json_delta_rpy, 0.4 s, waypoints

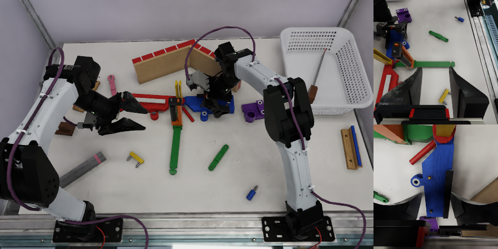R 420 -84 18, -2 49 -87, 100 2 -1, 80. L 255 137 203, -5 -64 -77, -100 8 0, 50. Camera -177 -14 929, 50 3 -87, 0 -100 -3

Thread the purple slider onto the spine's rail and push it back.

{"right": {"position": {"x": 0.9, "y": 1.8, "z": 2.9}, "rotation": {"roll": 0.5, "pitch": -0.2, "yaw": 0.0}}, "left": {"position": {"x": 0.2, "y": 0.0, "z": 0.1}, "rotation": {"roll": 0.0, "pitch": 0.0, "yaw": 0.1}, "grip": 0.57}}
